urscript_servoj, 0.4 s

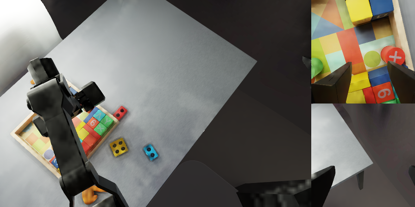R joints 0 71 75 -44 1 0, 356 -253 286, 76 -2 -65, -1 -100 2, 86. L joints 10 136 122 -64 -1 -7, 505 340 64, 21 5 -98, 28 -96 1, 43. Camera 222 191 733, 32 -12 -94, -34 -94 0
servoj([0.0054, 1.2339, 1.3038, -0.7745, 0.0211, -0.0081]) # right
rq_move(0) # right
servoj([0.1685, 2.3699, 2.1308, -1.1112, -0.0208, -0.1140]) # left
rq_move(127) # left

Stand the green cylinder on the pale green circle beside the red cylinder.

servoj([0.3625, 2.2837, 1.9916, -1.0799, 0.0093, 0.0681]) # left
rq_move(126) # left
